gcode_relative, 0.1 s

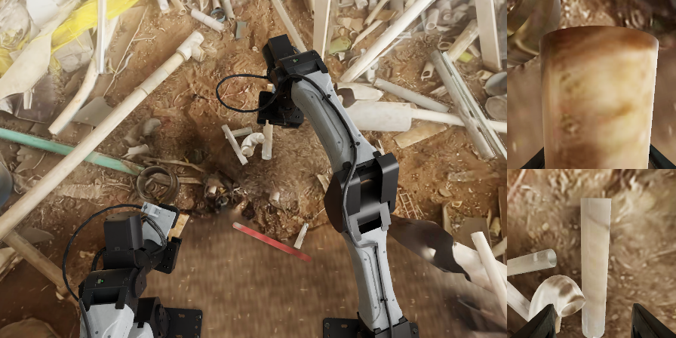R 467 -3 78, 11 19 -98, 1 -98 -19, 50. L 179 223 37, 49 -12 -86, -24 -97 0, 50. Camera 49 17 801, 38 3 -93, 6 -100 -1

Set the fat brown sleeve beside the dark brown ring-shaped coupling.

T1 G91 G1 X1.1 Y0.8 Z-0.8 A0.2 B-0.4 C0.0 S48.6
T2 G91 G1 X-0.2 Y0.1 Z-2.8 A0.0 B0.0 C0.0 S7.3
